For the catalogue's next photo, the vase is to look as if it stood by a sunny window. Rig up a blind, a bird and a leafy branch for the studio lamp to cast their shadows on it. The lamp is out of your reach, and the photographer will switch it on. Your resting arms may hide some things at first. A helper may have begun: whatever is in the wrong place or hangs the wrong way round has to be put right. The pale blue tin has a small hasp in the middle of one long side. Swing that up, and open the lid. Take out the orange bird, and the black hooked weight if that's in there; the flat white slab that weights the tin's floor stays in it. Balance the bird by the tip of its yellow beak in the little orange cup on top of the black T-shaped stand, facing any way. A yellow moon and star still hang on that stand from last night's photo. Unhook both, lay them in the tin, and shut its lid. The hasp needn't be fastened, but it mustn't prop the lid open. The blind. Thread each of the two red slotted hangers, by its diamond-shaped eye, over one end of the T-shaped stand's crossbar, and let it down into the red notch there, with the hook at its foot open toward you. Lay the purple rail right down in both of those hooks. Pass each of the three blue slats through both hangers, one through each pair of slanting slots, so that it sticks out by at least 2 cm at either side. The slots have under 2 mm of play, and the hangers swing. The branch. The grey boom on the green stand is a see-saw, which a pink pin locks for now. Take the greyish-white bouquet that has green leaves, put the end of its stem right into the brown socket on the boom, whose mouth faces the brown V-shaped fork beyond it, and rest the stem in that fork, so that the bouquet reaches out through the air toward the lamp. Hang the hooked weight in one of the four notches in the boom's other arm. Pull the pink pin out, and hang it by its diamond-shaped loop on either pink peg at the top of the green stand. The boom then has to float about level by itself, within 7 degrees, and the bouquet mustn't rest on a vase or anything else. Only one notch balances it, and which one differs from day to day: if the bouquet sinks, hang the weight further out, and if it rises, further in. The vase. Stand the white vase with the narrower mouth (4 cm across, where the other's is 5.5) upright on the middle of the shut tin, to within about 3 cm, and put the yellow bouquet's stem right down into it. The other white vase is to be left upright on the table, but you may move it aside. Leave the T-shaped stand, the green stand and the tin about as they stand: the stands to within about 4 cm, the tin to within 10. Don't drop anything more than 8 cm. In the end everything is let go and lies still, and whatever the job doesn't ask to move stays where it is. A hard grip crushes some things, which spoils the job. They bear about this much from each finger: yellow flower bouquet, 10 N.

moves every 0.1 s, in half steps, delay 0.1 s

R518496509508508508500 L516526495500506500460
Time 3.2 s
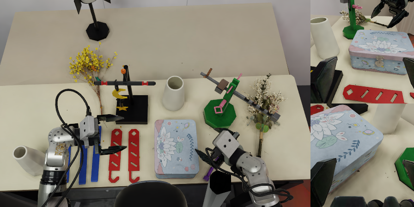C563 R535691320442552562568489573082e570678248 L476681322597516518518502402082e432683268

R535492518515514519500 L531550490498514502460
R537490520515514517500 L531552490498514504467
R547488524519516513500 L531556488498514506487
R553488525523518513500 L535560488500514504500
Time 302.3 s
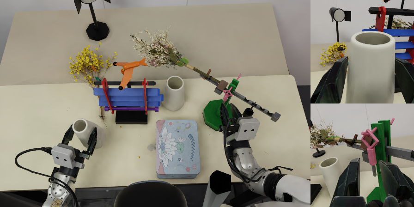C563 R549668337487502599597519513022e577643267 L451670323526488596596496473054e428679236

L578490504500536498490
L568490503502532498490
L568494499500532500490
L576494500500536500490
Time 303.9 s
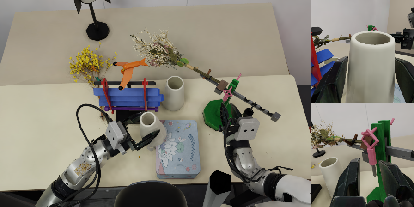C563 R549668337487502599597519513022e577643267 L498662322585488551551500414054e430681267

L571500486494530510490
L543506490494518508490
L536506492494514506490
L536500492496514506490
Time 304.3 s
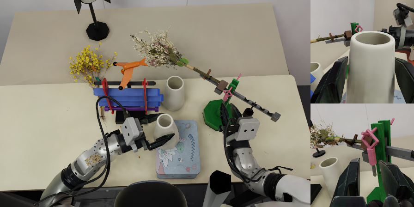C563 R549668337487502599597519513022e577643267 L508663320592494539539500408054e434680275

L539496490498514506490
L532500492498512506490
L528498493498510504490
L524496495498508504490
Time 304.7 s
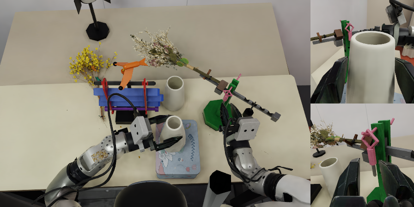C563 R549668337487502599597519513022e577643267 L514663319595498532532500405054e436679279

L520496495498508504490
L520496495500508504490
L520496495500508502490
L518496497500506502490
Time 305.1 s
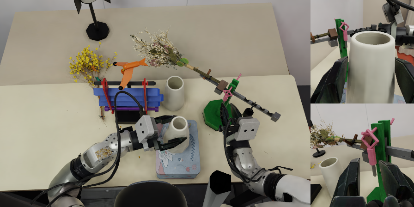C563 R549668337487502599597519513022e577643267 L517663318596500529529499404054e438679281

L512494499
L508494498
L506492498
L506492498
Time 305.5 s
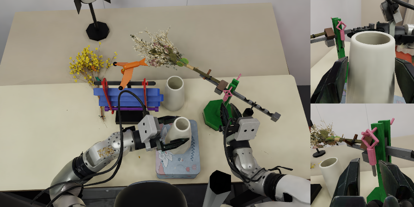C563 R549668337487502599597519513022e577643267 L518663318596502527527499404054e439678282

L504492498
L504490498
L504494498
L502496500
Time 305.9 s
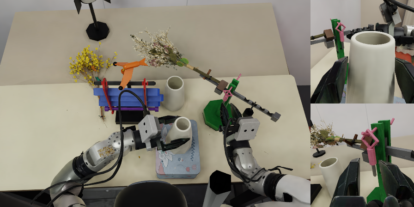C563 R549668337487502599597519513022e577643267 L518663317596501526526499404054e439678283

hold
hold
hold
L498510500500500498490
L498522502
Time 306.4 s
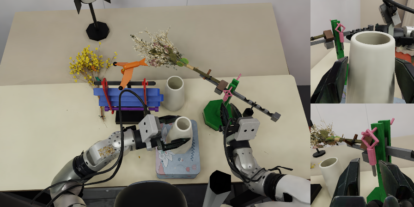C563 R549668337487502599597519513022e577643267 L519663318596501526526499404054e440678283

L498530502502500496490
L498528502504500496490
L498518500
L498514500502500496490
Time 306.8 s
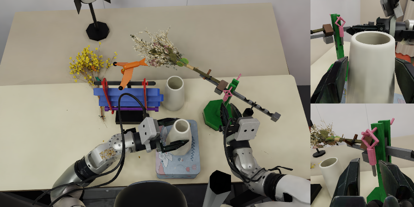C563 R549668337487502599597519513022e577643267 L518667318596499526526498404054e439681280

L498514500
L498518500
L500512500
L500512498
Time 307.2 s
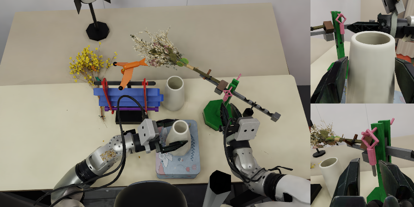C563 R549668337487502599597519513022e577643267 L518670318596498526526498404054e440682279

L500514496
L500512496
L502506496
L502506498
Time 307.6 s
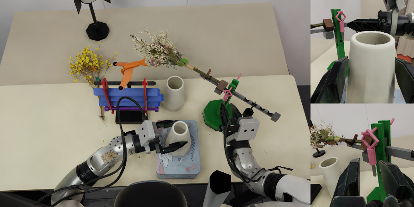C563 R549668337487502599597519513022e577643267 L518671318596497526526498404054e440683278

L500506498
L500504498
L500506496500500500527
L500506498500500500527
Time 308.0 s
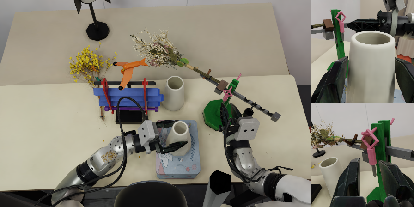C563 R549668337487502599597519513022e577643267 L518671318596497526526499404056e440683278

L500504498500500502522
L500504498
L500504498
hold
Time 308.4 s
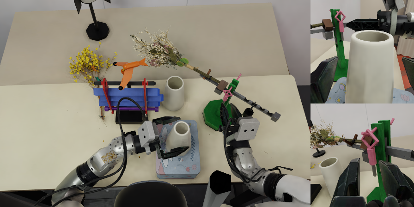C563 R549668337487502599597519513022e577643267 L518671318596497526526499404080e439683277

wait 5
R505508488500488500500 L472500493
R507516478502476500500 L447502485
R513518473504472500500 L426500490498498498500
R513516475506472500500 L424496496494496498500
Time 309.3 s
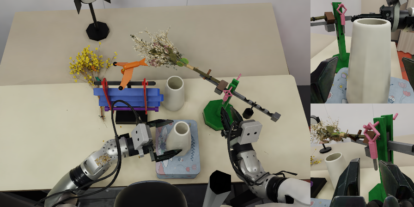C563 R549670334477502597596519523022e577643266 L511674316596500527527498404080e435682274

R511510483504480498500 L444496501494496498500
R508506492502492498500 L447504513488492499460
R506502496 L443514525482486501460
R504502498 L442520531480484505467
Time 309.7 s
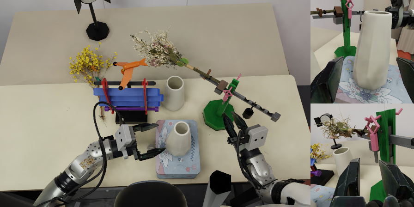C563 R550672332466500594592518534022e577643265 L501676317595503530531493405056e429679268

R504504498 L442522531478482505486
R504502500 L436526533474480505500
R504502500 L442522529478482505500
L440522529478480505500
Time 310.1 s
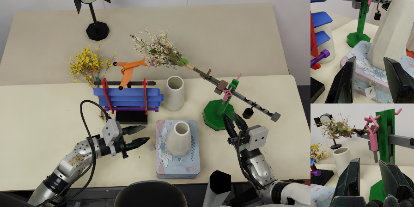C563 R550672332466500594593518533022e577643265 L491681322591512539541483410032e426676265

L434526531474476505500
L443520527478480503500
L441520527480478503500
L432524529478474505500
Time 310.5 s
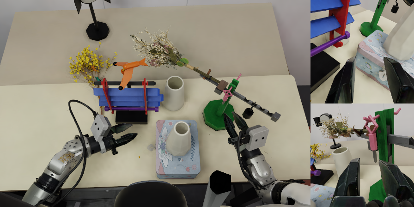C563 R551672332466500594593518533022e577643265 L481685326586522546551473418032e423673264

L443518525482478505500
L441518527480476505500
L432520531478472505500
L443512525484476503500
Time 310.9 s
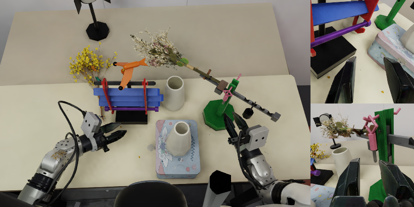C563 R551672332466500594593518533022e577643265 L472690330578532553562465430032e422671263

L441512527486474503500
L432514533484470505500
L443512527486474503500
L440510531488472501500
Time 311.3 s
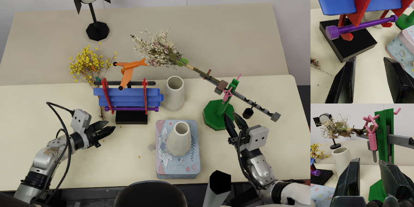C563 R551672332466500594593518533022e577643265 L462694334568541560573461444032e422669264

L432512537488466501500
L444506531490472499500
L444506533490470498500
L438508543492464496500
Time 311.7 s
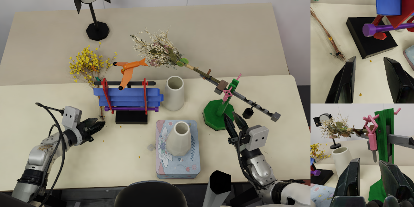C563 R551672332466500594593518533022e577643265 L453697339558547567581459459032e422669265

L431508555492456492500
L431508557493454490500
L437504557495454488500
L439504555497454486500
